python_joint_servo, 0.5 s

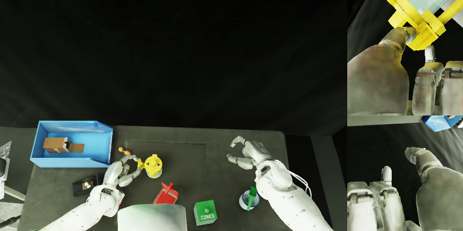R joints 133 -82 -49 110 -65 -7 -13, 479 -269 254, 27 59 -76, -91 41 0, 34, tips -53 -73 197, -51 -115 196, -28 -80 96, -7 -84 89, 10 -90 78. L joints 37 -45 20 89 -68 -43 6, 472 107 96, 44 -82 -37, 88 48 -1, 25, tips -43 77 194, -42 112 194, -26 77 97, -6 78 93, 13 85 83. Camera 68 -38 1311, 47 0 -88, 1 -100 1
right.servo_j([2.314, -1.427, -0.857, 1.921, -1.134, -0.119, -0.235])
right.gripper.move(0.034)
right.move_thumb(-0.053, -0.073, 0.197)
right.move_index(-0.051, -0.115, 0.196)
right.move_middle(-0.028, -0.080, 0.096)
right.move_ring(-0.007, -0.084, 0.089)
right.move_little(0.010, -0.090, 0.078)
left.servo_j([0.642, -0.779, 0.349, 1.549, -1.183, -0.753, 0.100])
left.gripper.move(0.025)
left.move_thumb(-0.043, 0.077, 0.194)
left.move_index(-0.042, 0.112, 0.194)
left.move_middle(-0.026, 0.077, 0.097)
left.move_ring(-0.006, 0.078, 0.093)
left.move_little(0.013, 0.085, 0.083)

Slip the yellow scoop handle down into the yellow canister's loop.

right.servo_j([2.318, -1.443, -0.866, 1.899, -1.214, -0.078, -0.160])
right.gripper.move(0.046)
right.move_thumb(-0.056, -0.068, 0.198)
right.move_index(-0.053, -0.120, 0.197)
left.servo_j([0.638, -0.774, 0.353, 1.544, -1.174, -0.751, 0.110])
left.gripper.move(0.037)
left.move_thumb(-0.045, 0.072, 0.196)
left.move_index(-0.043, 0.115, 0.195)
